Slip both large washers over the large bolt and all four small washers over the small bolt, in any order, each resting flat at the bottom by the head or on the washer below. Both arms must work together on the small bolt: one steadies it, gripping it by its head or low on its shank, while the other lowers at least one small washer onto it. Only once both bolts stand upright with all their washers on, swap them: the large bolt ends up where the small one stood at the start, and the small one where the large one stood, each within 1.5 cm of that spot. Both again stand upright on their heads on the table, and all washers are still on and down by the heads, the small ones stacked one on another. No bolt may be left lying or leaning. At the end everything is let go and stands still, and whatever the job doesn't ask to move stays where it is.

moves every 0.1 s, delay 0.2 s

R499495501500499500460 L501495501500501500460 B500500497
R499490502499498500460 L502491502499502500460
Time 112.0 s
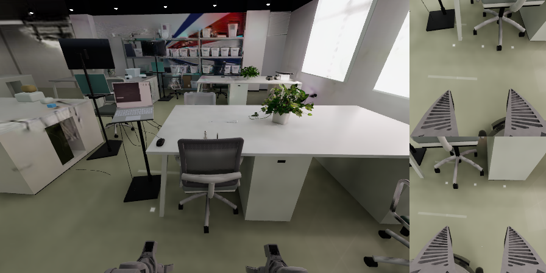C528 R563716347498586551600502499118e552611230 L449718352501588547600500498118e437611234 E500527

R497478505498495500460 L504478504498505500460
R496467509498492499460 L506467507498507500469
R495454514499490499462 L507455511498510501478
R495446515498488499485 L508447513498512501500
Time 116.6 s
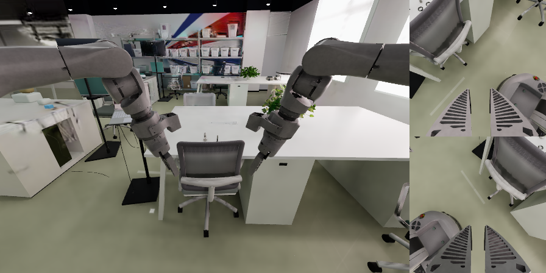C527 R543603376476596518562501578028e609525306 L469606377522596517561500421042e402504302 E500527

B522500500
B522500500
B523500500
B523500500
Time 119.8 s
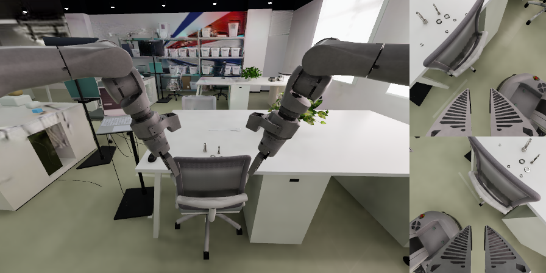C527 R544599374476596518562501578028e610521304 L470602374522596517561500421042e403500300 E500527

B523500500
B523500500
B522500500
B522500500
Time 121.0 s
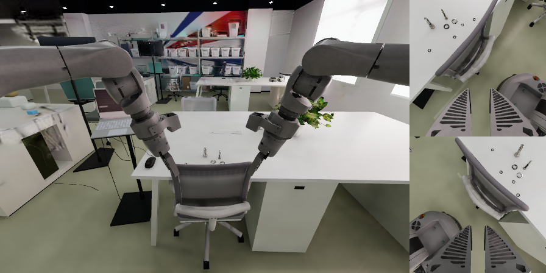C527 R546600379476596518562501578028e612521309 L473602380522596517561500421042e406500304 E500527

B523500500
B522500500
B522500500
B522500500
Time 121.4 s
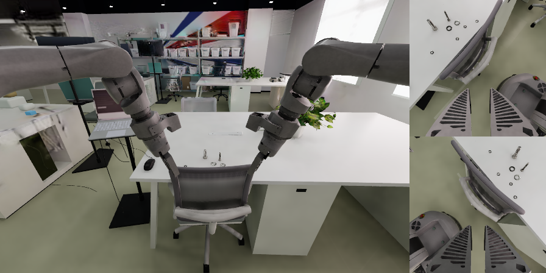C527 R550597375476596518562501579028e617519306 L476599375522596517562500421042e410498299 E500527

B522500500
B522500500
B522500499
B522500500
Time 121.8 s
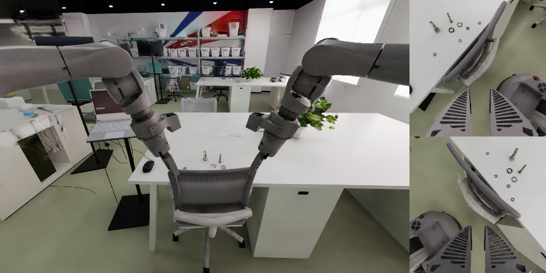C527 R544601374476596518563501578028e610523303 L471604375522596517560500420042e404502300 E500527

B522500500
B523500500
B523500500
B523500500
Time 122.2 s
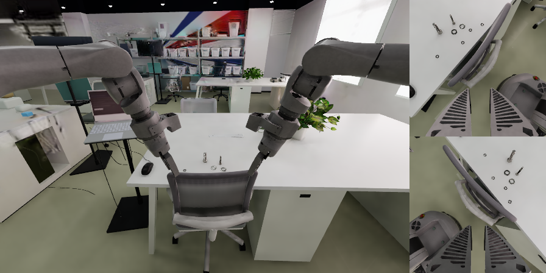C527 R547598372477596518563501578028e612520302 L474601374522596517560500420042e406499300 E500527

B522500500
B522500500
B522500500
B522500500
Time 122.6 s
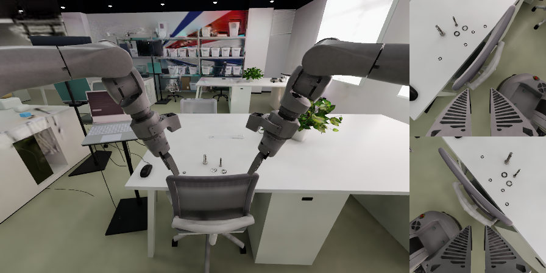C527 R544602372476596518562501578028e610524302 L471604373522596517561500421042e404503297 E500527

B522500500
B522500500
B522500500
B522500500
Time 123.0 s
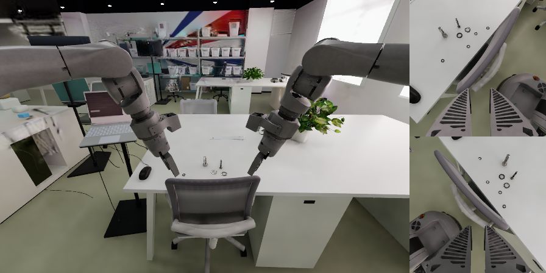C527 R544601375476596517561501579028e611523307 L470604375522596517562500422042e405502298 E500527

B523500500
B523500500
B523500500
B523500500
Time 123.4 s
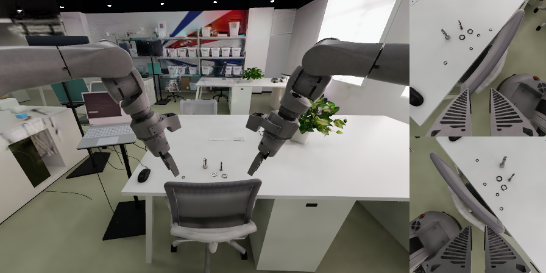C527 R546599375476596518563501578028e611520305 L472601376522596517560500420042e405499301 E500527

B522500500
B522500500
B522500500
B522500500
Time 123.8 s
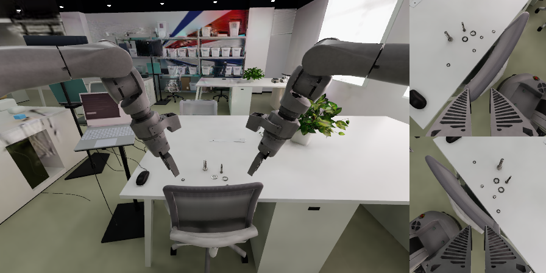C527 R542600370476596518563501578028e608522300 L469603372522596517560500420042e401501297 E500527

B522500500
B522500500
B522500500
B522500500
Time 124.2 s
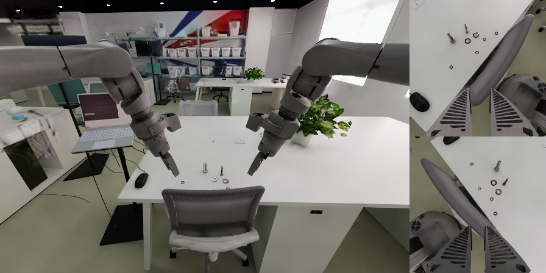C527 R546601373476596518563501578028e611523303 L472604374522596517560500420042e405502300 E500527

B522500500
B522500500
B523500500
B523500500
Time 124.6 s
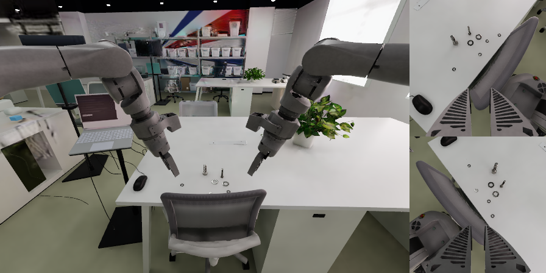C527 R549601374476596518562501578028e615522305 L476603375522596517561500421042e409501300 E500527

B523500500
B523500500
B522500500
B522500500
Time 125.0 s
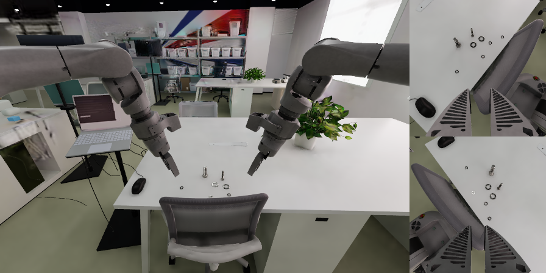C527 R546600376477596518563501578028e612521306 L473602378522596517560500420042e406500303 E500527

B522500500
B522500500
B522500500
B522500500
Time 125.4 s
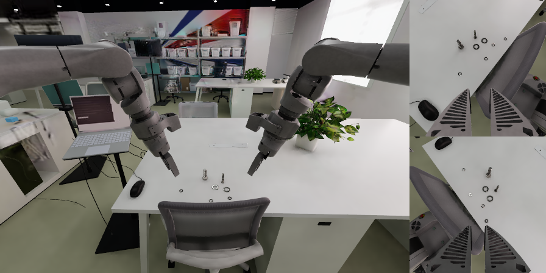C527 R548600375476596518562501578028e614521305 L475602376522596517561500421042e408500301 E500527

B522500500
B522500500
B522500500
B522500500
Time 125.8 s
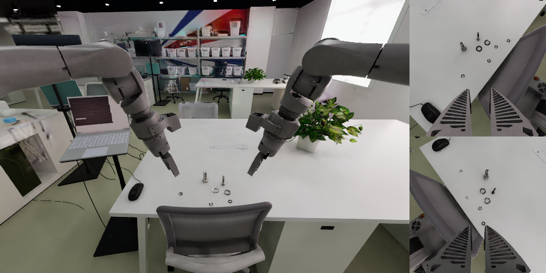C527 R542598377476596518562501578028e607520307 L468601378522596517561500421042e401499303 E500527

B523500499
B523500500
B523500500
B522500500
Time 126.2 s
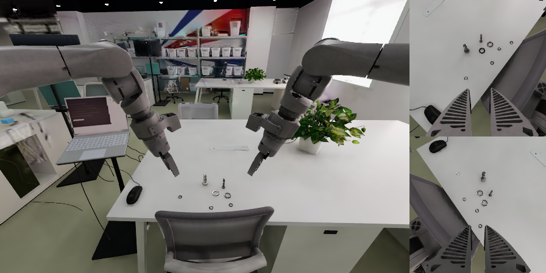C527 R546597374476596518562501578028e612518304 L472599375522596517561500421042e405497300 E500527

B522500500
B522500500
B522500500
B522500500
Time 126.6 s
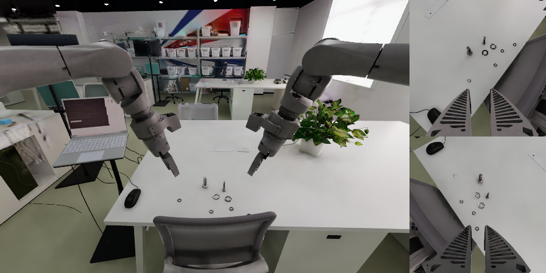C527 R543599368476596518563501578028e609521298 L469602369522596517561500420042e402500294 E500527

B522500500
B522500500
B517500500
B513500500
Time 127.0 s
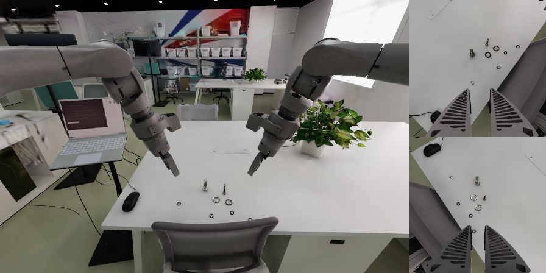C527 R545599373476596518562501578028e611520303 L472601374522596517561500420042e404499299 E500527

B508500500
hold
hold
hold
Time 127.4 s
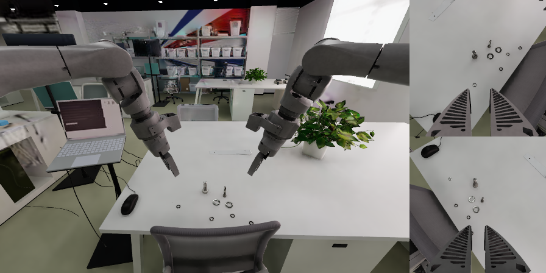C526 R544597374476596518562501578028e610518305 L470599375522596517561500421042e404497300 E500527

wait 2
L504503502
L507507503
L516517505
L523525506e517499513
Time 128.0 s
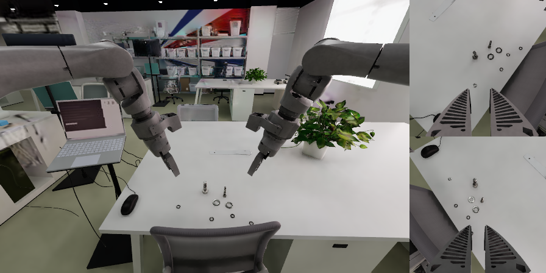C526 R544597374476596518562501578028e610518305 L471599375522596517561500421042e404497300 E500527

L531534508500500499500e523502518
L538532515502500498500
L541538513502500498500
L539544510
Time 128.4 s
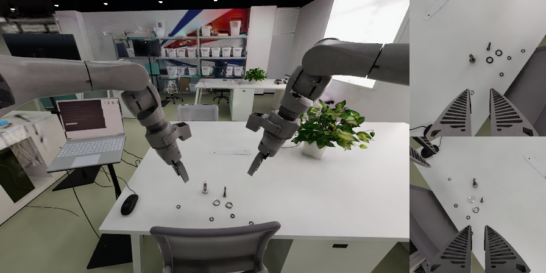C526 R544597374476596518562501578028e610518305 L480610379522596518561500421042e411499306 E500527

L539544509500499498500
L540544509
L540544508500499499500e534526519
L540543509500500499500
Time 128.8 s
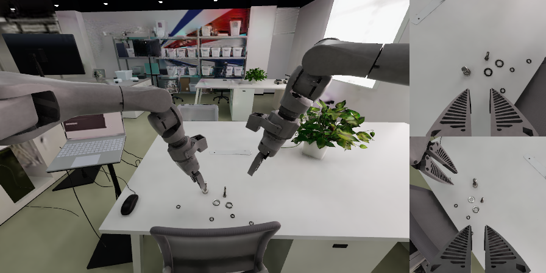C526 R544597374476596518562501578028e610518305 L494623384524595520562501422042e420506314 E500527

L536539507500500498500
L530537506
L520532503
L513528501
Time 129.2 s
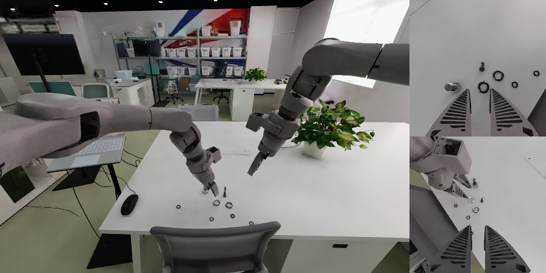C526 R544597374476596518562501578028e610518305 L510641389526594521563500422042e434517321 E500527

L506519500
L503512499e500511501
L501506500e497508500
L498507497
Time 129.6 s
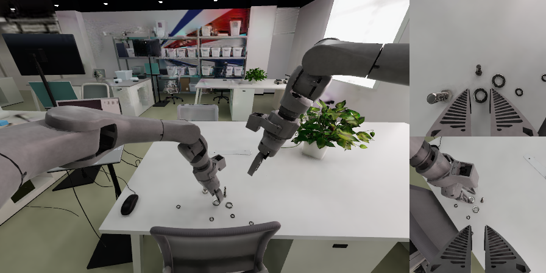C526 R544597374476596518562501578028e610518305 L514649389526594521563500422042e441523322 E500527

L496505498
L497502499
L498501499
L498501499
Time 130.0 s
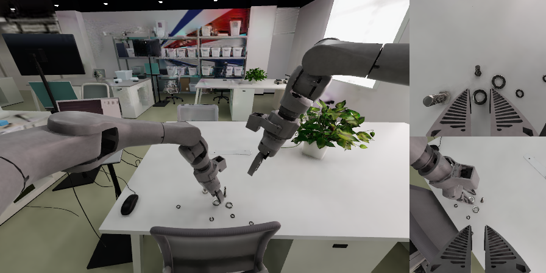C526 R544597374476596518562501578028e610518305 L515651390527594521563500422042e441525322 E500527

L498501499
L499502499
L500501500
hold
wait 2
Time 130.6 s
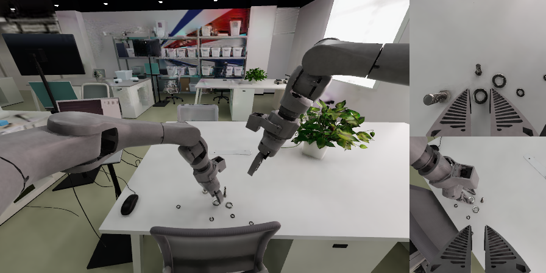C526 R544597374476596518562501578028e610518305 L514651390526594521563500422042e440525322 E500527

L500503500
L500507499
L500507499
L501506500
L501504501
L501504501
L501503501
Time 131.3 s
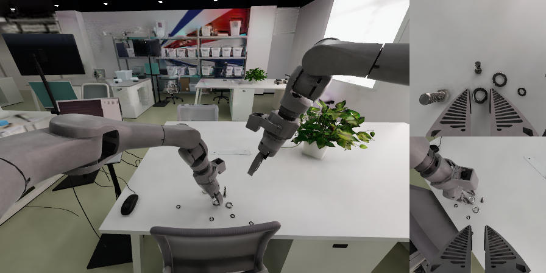C526 R544597374476596518562501578028e610518305 L514653389526594520563500422042e441526322 E500527

L501502501
hold
hold
L501501501501499500495
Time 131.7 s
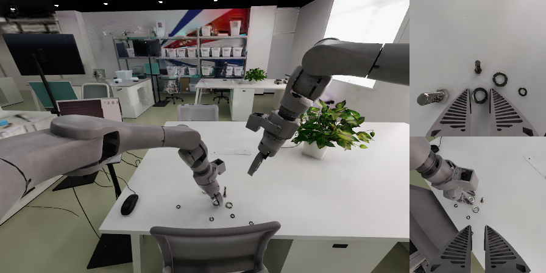C526 R544597374476596518562501578028e610518305 L514654389526594520563499422042e441527322 E500527

L501501501501499500495
L502501500501500499495
L501501500500500499495
L501501501500500499495
L501501500500500500495
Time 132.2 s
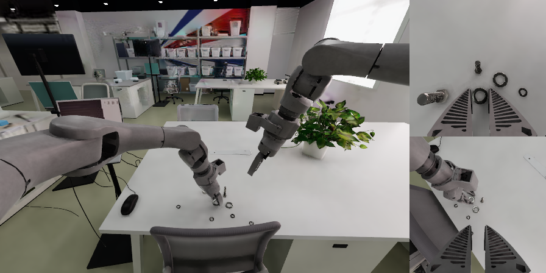C526 R544597374476596518562501578028e610518305 L514654389526594521563500423036e440527322 E500527

L501501500500500500495
L501500500500500500495
L500500500500500500495
L500501499500500500509
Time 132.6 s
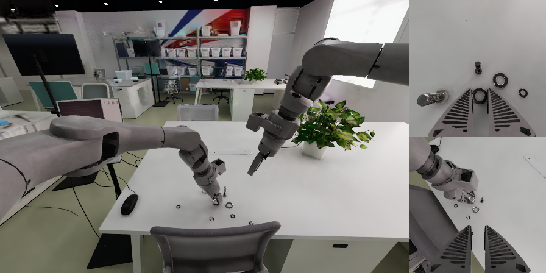C526 R544597374476596518562501578028e610518305 L515654389526594521563500423032e441527322 E500527

hold
hold
hold
L500496500
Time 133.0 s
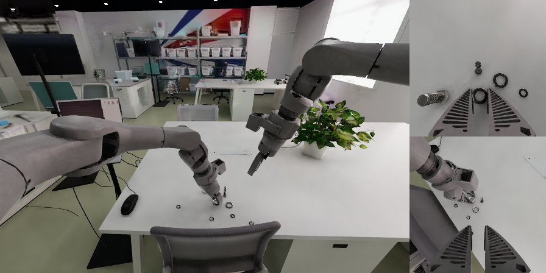C526 R544597374476596518562501578028e610518305 L515654389526594522563500423032e441527322 E500527

L500491500
L494481502501500498500
L487472504503499497500
L473470510505498494500
L465471513507498492500
L461475515508498492500
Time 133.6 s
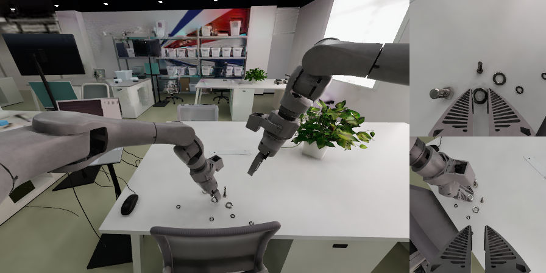C526 R544597374476596518562501578028e610518305 L512648389529593523563500423032e432524321 E500527

L463477513508498492500e447503475
L469481512507498493500e458505477
L474488508505498494500
L487493511503499496500
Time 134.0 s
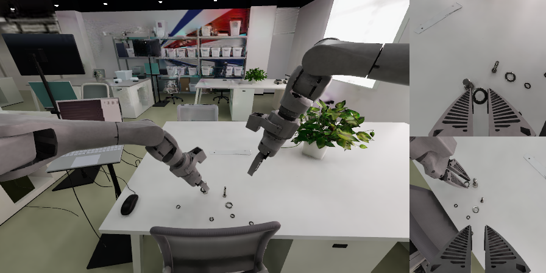C526 R544597374476596518562501578028e610518305 L499638395538586534565501424032e413523313 E500527

L496497514502499497500
L502500511
L504501506
L504500504
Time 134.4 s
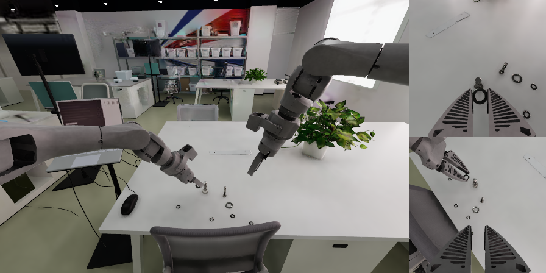C526 R544597374476596518562501578028e610518305 L494635399542582537566500425032e407524310 E500527

L503499504
L502498503
L501498502
L501498502
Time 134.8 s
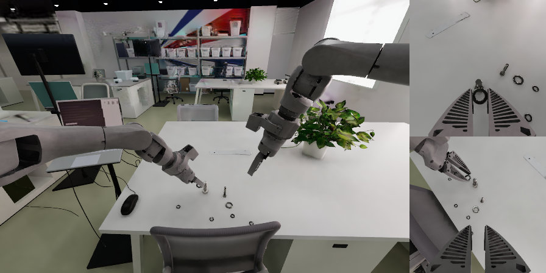C526 R544597374476596518562501578028e610518305 L495636400543582537566500425032e408524310 E500527

L501498502
L501498502
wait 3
L501499502
L503500504
L506500507
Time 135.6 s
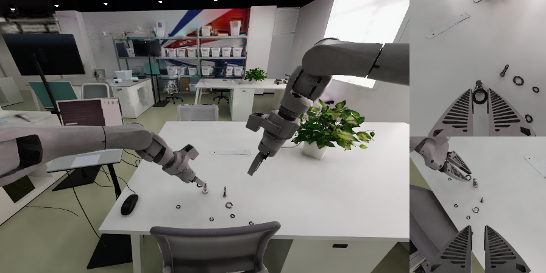C526 R544597374476596518562501578028e610518305 L495636400543582538566500425032e409524311 E500527

L508501508
L509501507
L509502507
L508503505
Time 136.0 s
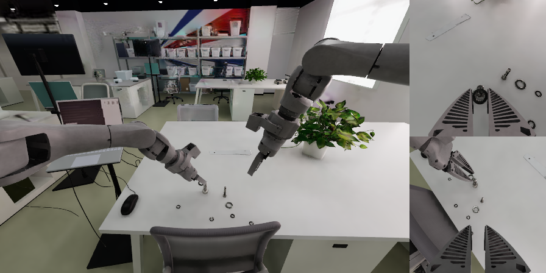C526 R544597374476596518562501578028e610518305 L498636403543582538566500425032e411525312 E500527

L507503504
L505503503
L504502503
L503503502
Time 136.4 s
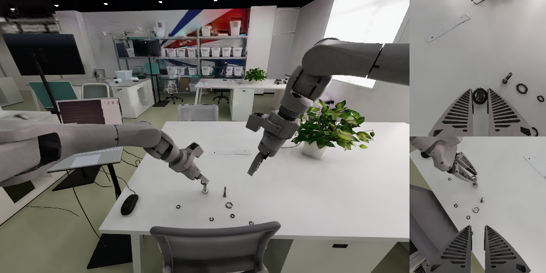C526 R544597374476596518562501578028e610518305 L500636405543582538566500425032e415525314 E500527

L502503502
L501503501
L501504500499500502500
L500506499497500503500
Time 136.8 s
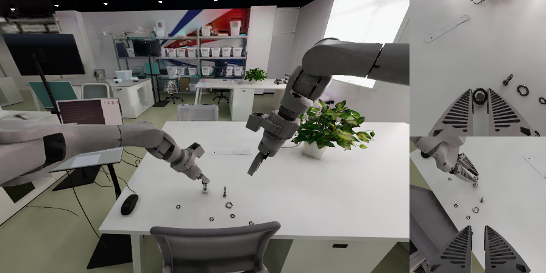C526 R544597374476596518562501578028e610518305 L501637406543582538566500425032e417526315 E500527

L499507498496500504500
L499507498497500503500
L500507498
L499510498498500502500
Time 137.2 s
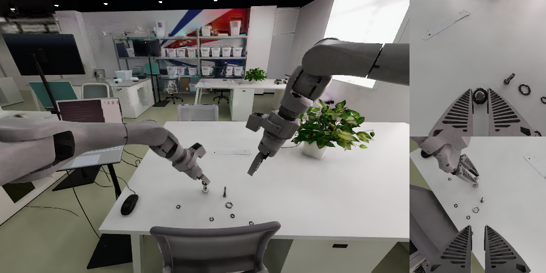C526 R544597374476596518562501578028e610518305 L502639407540585536566500425032e420526317 E500527

L498512498498500503500
L498513498498500503500
L499513497497500502500
L498513497497500502500
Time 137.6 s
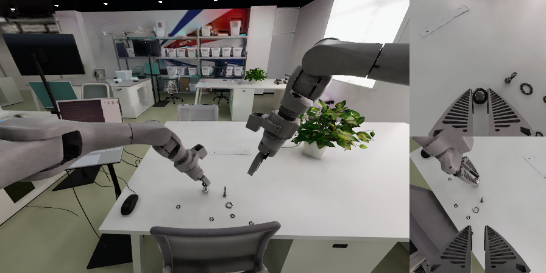C526 R544597374476596518562501578028e610518305 L502642407538586534566501425032e423526318 E500527

L498513497498500503500
L498510497
L498507498
L497505498499500501514
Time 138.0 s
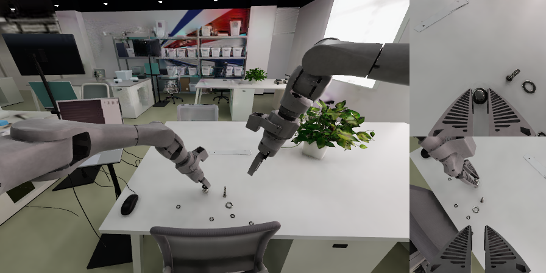C526 R544597374476596518562501578028e610518305 L502645407536587532566500425032e427527319 E500527

L498504498499500501512
L498503498499500501507
L497503498
L497503498
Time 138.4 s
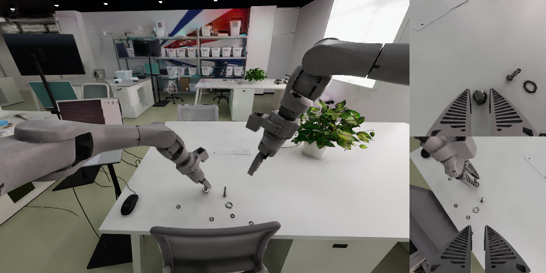C526 R544597374476596518562501578028e610518305 L502647407536588532566500425042e428528320 E500527

L497502498
L498501499
hold
hold
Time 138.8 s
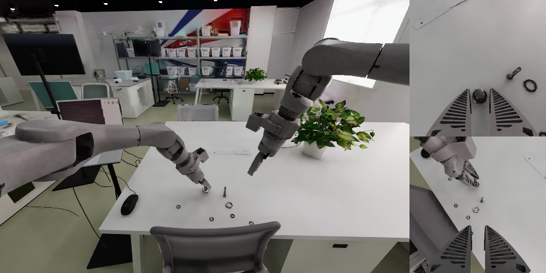C526 R544597374476596518562501578028e610518305 L502647406535588531566500425042e428527320 E500527

hold
L500495500
L500489500
L501476500
L501465501
L505464499
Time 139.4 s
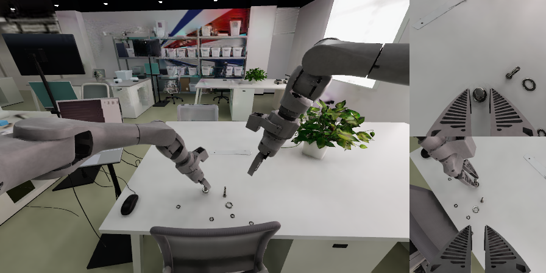C526 R544597374476596518562501578028e610518305 L501646406535589531566500425042e428527320 E500527

L508468495500499501500
L519483486498499502500
L529495480497499503500
L540507471496499504500e522512507
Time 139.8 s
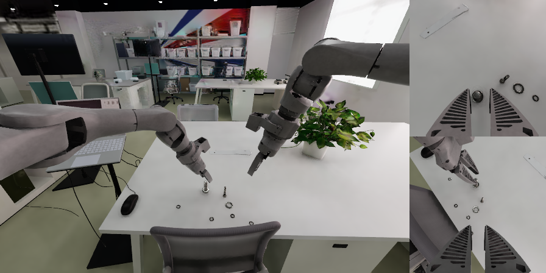C526 R544597374476596518562501578028e610518305 L503633404533589531567500426042e427520319 E500527

L545512466496499504500e528516508
L543520463494499504500
L540517468495499504500
L531522478497499502500
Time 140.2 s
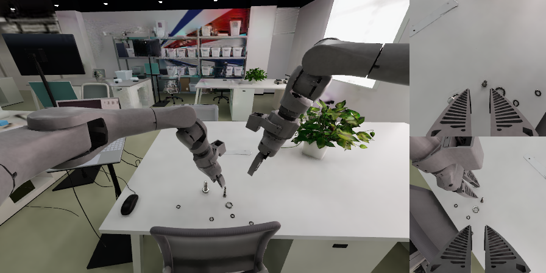C526 R544597374476596518562501578028e610518305 L518635394528592527569501427042e435523321 E500527

L522530484498500501500
L511531492
L505528498
L503519500
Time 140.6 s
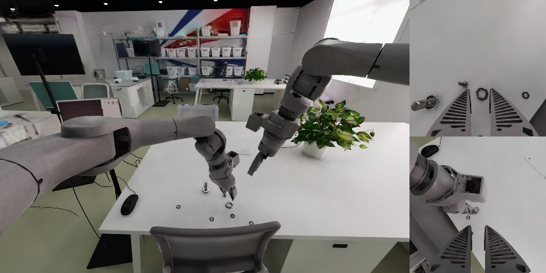C526 R544597374476596518562501578028e610518305 L528644386524594524569500428042e445527323 E500527

L503511499
L503505500
L502504500
L502502501
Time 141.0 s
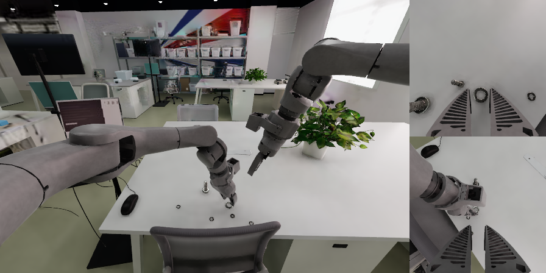C526 R544597374476596518562501578028e610518305 L528650386524594524569500428042e447531323 E500527

L502501501
hold
hold
hold
